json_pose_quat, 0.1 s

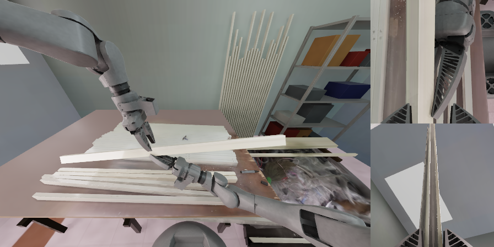R 400 184 240, 27 92 28, -89 13 44, 20. L 394 182 321, 0 -20 -98, -100 4 -1, 40. Base. Camera 52 26 652, 84 0 -54, 0 -100 0
{"right": {"position": [0.400, 0.184, 0.240], "rotation": [0.513, -0.236, 0.550, 0.616], "gripper": 0.020}, "left": {"position": [0.394, 0.182, 0.321], "rotation": [0.069, 0.688, -0.719, 0.074], "gripper": 0.040}, "base": [0.000, 0.000, 0.000]}

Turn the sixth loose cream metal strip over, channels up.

{"right": {"position": [0.402, 0.188, 0.231], "rotation": [0.484, -0.180, 0.581, 0.629], "gripper": 0.000}, "left": {"rotation": [0.068, 0.688, -0.718, 0.075], "gripper": 0.042}}
